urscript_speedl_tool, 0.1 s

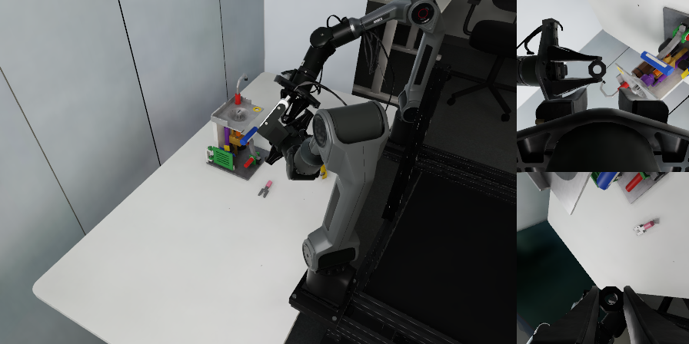R 79 624 890, -44 68 -59, 75 64 18, 25. L 65 608 818, -13 24 96, -62 74 -27, 37. Camera 851, 0 69 73, 100 0 0

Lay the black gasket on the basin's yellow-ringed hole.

speedl(in_tool([0.127, 0.042, -0.058, -0.30, 0.74, -0.76]), a=5) # right
rq_move(255) # right
speedl(in_tool([0.001, -0.002, -0.006, 0.00, 0.00, 0.00]), a=5) # left
rq_move(161) # left
